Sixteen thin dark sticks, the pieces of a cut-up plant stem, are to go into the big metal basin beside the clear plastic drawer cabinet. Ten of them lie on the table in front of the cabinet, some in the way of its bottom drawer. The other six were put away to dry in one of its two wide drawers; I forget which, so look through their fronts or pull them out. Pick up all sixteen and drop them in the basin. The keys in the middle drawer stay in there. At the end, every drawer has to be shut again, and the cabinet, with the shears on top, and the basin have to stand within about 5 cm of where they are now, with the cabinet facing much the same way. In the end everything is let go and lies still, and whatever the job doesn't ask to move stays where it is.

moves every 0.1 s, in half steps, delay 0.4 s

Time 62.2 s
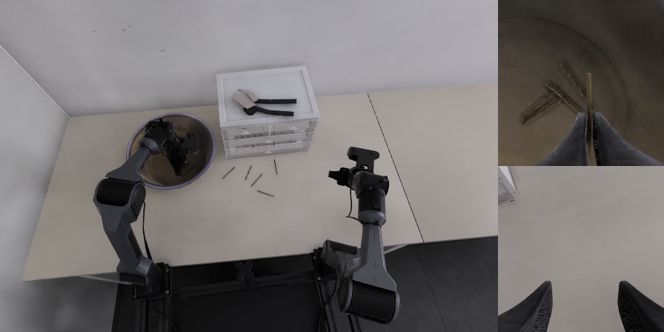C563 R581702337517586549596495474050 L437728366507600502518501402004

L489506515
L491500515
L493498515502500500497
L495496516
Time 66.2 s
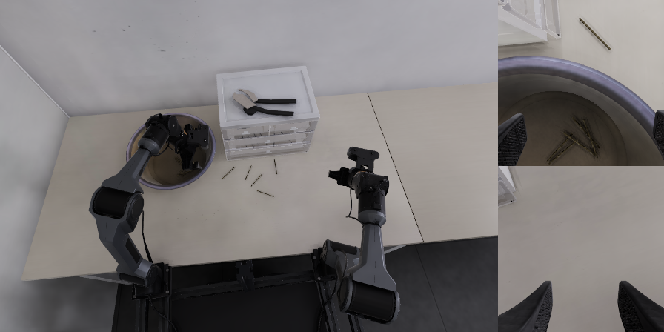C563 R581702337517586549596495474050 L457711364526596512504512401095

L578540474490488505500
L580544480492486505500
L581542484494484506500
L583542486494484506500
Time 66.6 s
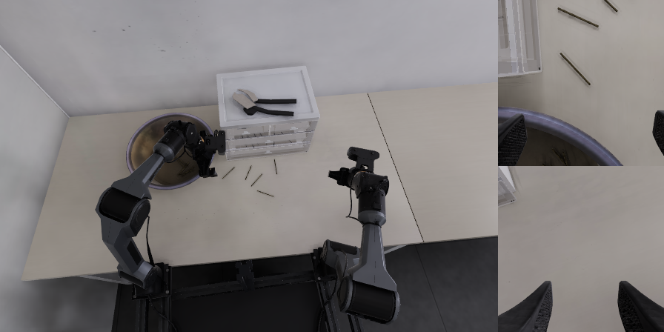C563 R581702337517586549596495474050 L471712358527596509507508401095

L581546490493482508500
L579550492493482508500
L575554490493482510500
L569562489493482510500
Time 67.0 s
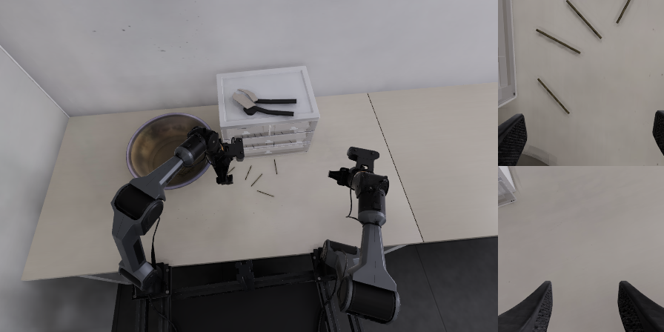C563 R581702337517586549596495474050 L483718353522597505512503401095

L563566491495484510500
L553564492495486510500
L541552495495488508500
L530544496498490506500
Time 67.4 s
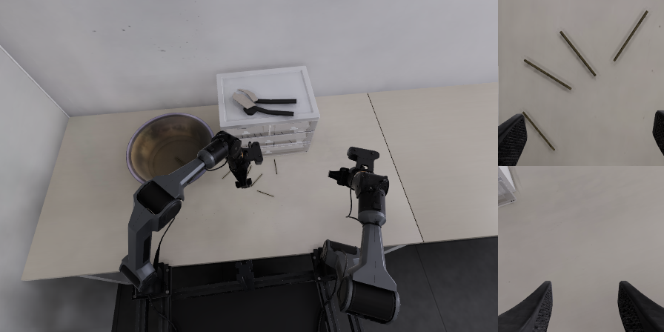C563 R581702337517586549596495474050 L497725352518598505521501402095

L524540496498492506500
L522538496498494504500
L518534495498494504500
L516528497
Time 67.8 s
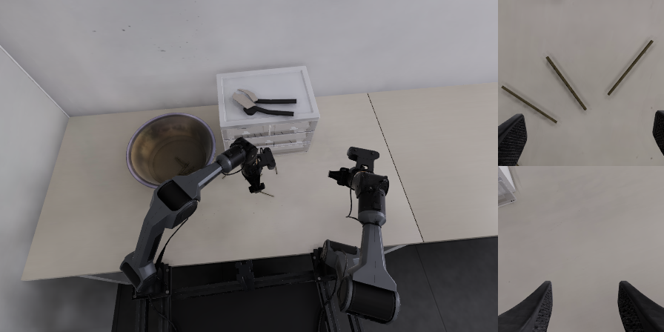C563 R581702337517586549596495474050 L505734351513599504527500404095

L514526497
L514524497500496502500
L512524497
L514524497500496502500
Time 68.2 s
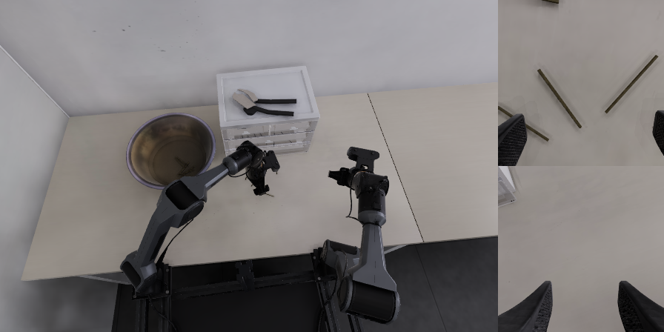C563 R581702337517586549596495474050 L508739351511599503530500405095

L510520497
L508516497
L506512498
L504510498
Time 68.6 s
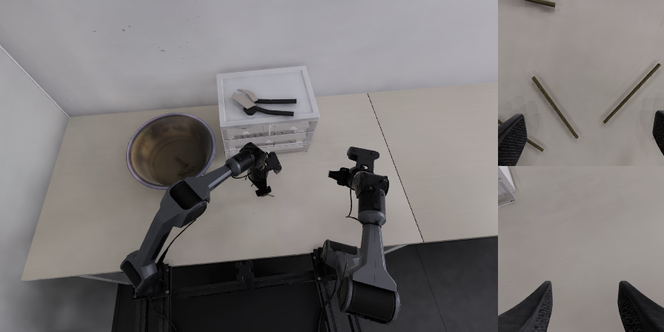C563 R581702337517586549596495474050 L510742351510599503531500405095

L504510498
L504510498
L504508498
L502506500
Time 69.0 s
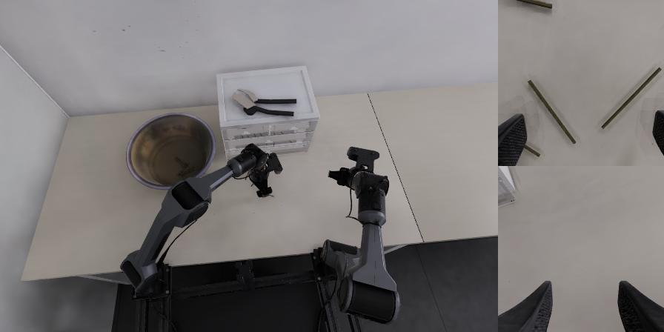C563 R581702337517586549596495474050 L510743350509600503532500405095

hold
hold
hold
L510512505500494500500
L517524507500486500500
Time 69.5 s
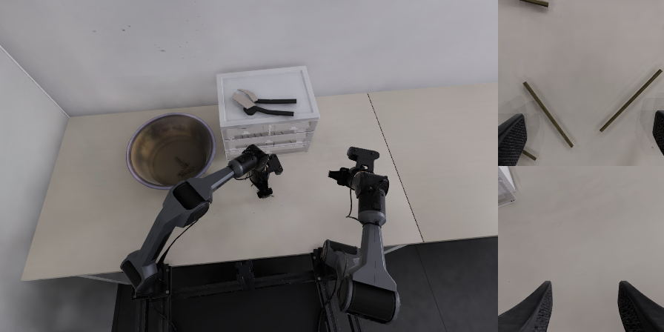C563 R581702337517586549596495474050 L510744350508600503532500405095

L514526505500488500500
L508520501500494500500
L504512500
L502510500
L502512500
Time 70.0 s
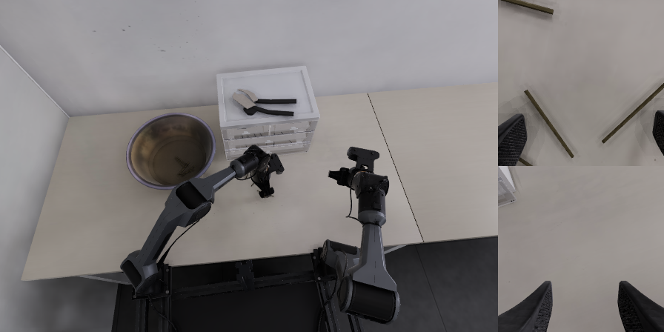C563 R581702337517586549596495474050 L512746351508600503536500407095

L500514498
L498514496500500502460
L498514496500500502460
L498514494498500502460
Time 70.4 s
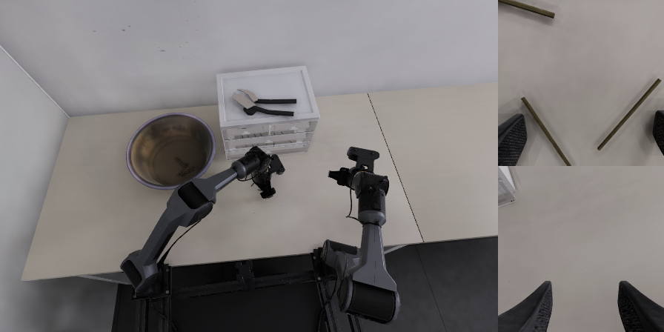C563 R581702337517586549596495474050 L513748351509600504538500407095

L496514494496500502460
L492512497498500502460
L490512499498500502468
L490512501498500502484
